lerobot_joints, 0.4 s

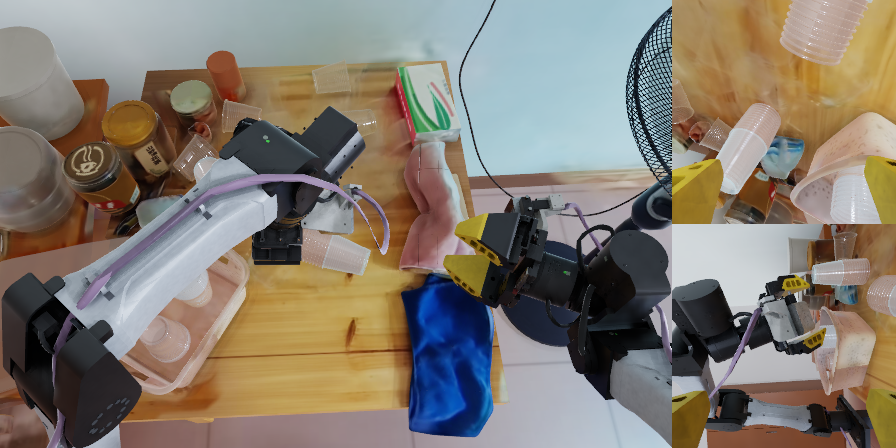R joints 5 75 26 43 -64 85, 289 -134 216, 35 93 -5, -4 -4 -100, 87. L joints -38 115 106 -76 -21 49, 354 107 158, 29 22 -93, -95 -4 -31, 82. Camera 45 10 795, 43 1 -90, 3 -100 0
{"right_j1.pos": 5.1, "right_j2.pos": 75.5, "right_j3.pos": 26.3, "right_j4.pos": 42.6, "right_j5.pos": -63.9, "right_j6.pos": 85.3, "right_grip.pos": 92, "left_j1.pos": -38.3, "left_j2.pos": 114.7, "left_j3.pos": 105.9, "left_j4.pos": -75.6, "left_j5.pos": -20.8, "left_j6.pos": 48.7, "left_grip.pos": 87}

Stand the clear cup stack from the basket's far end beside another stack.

{"right_j1.pos": -3.0, "right_j2.pos": 72.3, "right_j3.pos": 19.7, "right_j4.pos": 55.6, "right_j5.pos": -74.9, "right_j6.pos": 95.8, "right_grip.pos": 93, "left_j1.pos": -44.5, "left_j2.pos": 129.0, "left_j3.pos": 121.5, "left_j4.pos": -84.3, "left_j5.pos": -22.3, "left_j6.pos": 55.6, "left_grip.pos": 87}
